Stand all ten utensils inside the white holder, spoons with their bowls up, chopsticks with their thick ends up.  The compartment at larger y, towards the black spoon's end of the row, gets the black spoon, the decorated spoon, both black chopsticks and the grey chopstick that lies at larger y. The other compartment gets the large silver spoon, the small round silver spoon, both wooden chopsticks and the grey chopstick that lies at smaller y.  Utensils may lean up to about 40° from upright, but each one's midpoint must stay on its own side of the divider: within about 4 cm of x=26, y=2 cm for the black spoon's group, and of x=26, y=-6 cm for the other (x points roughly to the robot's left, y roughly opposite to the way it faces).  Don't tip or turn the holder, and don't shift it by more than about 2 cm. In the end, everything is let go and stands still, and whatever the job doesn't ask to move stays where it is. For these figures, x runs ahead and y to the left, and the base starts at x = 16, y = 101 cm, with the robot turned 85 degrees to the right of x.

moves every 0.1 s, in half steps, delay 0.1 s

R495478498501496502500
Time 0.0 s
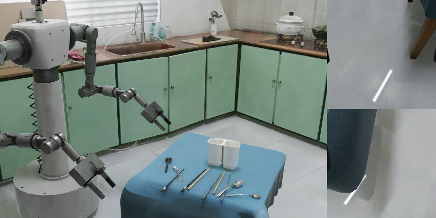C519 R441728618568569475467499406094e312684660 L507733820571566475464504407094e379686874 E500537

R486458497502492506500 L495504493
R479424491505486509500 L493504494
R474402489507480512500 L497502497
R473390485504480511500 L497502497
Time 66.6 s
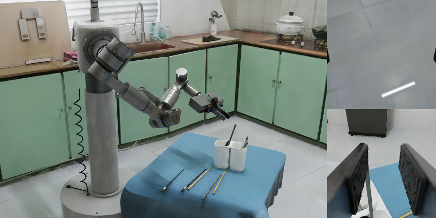C519 R578661675562531428425498434026e496661666 L521734871571566525530504405094e388679831 E500537

R498556460521512513500e495506488
R493572449528516518500e493508483
R488582439533522521500e494508481
R483590436539526523500e492508479
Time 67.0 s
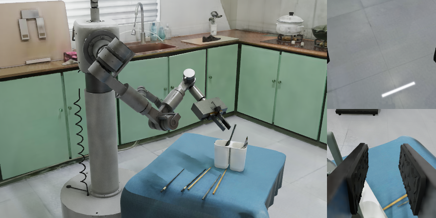C519 R577674666550550430419500442026e495663664 L521734871571566525530504405094e388679831 E500537

R476596433541528522500e490510474
R469596433544532519500e489512469
R467594434547536517500e490512467
R464586436548538516500e490510465
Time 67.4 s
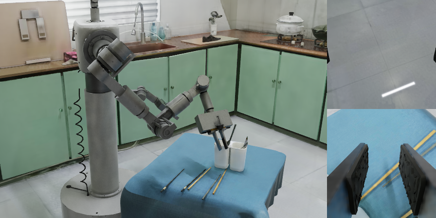C519 R572694652526577442408502461026e494665658 L521734871571566525530504405094e388679831 E500537

R464578436548540514500e491512463
R466570436547540509500e490510461
R467560439544542506500e490510459
R469548439539542502500e490510459
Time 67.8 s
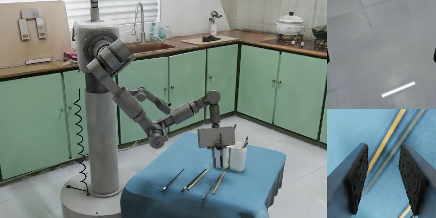C519 R565710639505595469400503491026e492667651 L521734871571566525530504405094e388679831 E500537

R475538441535540501500e492508461
R479530443534538499500e493506464
R484520446528536497500e492506466
R487514449522530497500e493504468
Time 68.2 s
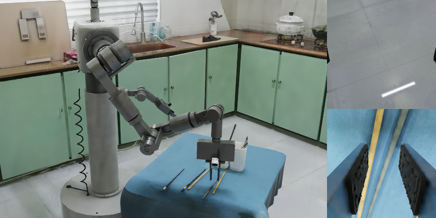C519 R560718627500600494402501521026e490669643 L521734871571566525530504405094e388679831 E500537

R490510459518524497500e495502475
R493506470513518498500e495502482
R497502482507510498500e497502491
R498500493e497500497
